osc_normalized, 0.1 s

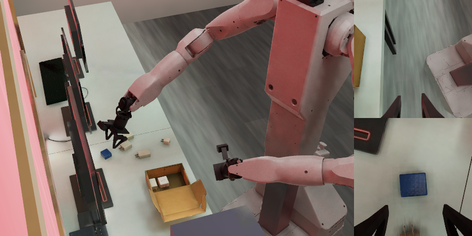R 614 -547 69, 49 -7 -87, -11 -99 2, 64. L 387 -53 132, -28 -60 -75, -91 41 1, 23. Base. Head -44 60. Camera 1360 852 1548, -48 -59 -65, -78 63 0

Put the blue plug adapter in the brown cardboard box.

[0.012, -0.022, -0.006, 0.005, -0.003, -0.011, -0.45, 0.000, 0.000, 0.000, 0.000, 0.000, 0.000, 0.46, 0.000, 0.000, 0.000, 0.000, 0.000]
